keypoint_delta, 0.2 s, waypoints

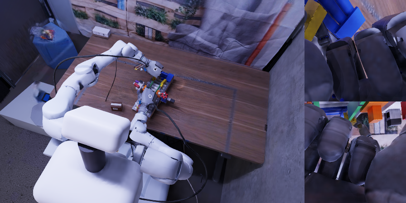R -57 1088 749, -18 63 75, -78 37 -50, 64, tips -58 -127 242, -54 -203 242, -19 -136 143, 4 -133 146, 21 -137 140. L 21 1116 875, 18 78 61, 96 1 -29, 10, tips -76 156 213, -76 175 214, -35 142 113, -14 142 110, 7 145 107. Camera 1221, 0 86 51, 100 0 0

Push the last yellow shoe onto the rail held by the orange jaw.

R500500500503498502496501498t500500500i500500500m500500500 L498501499489501502508502496t500500500i500500500m500500500
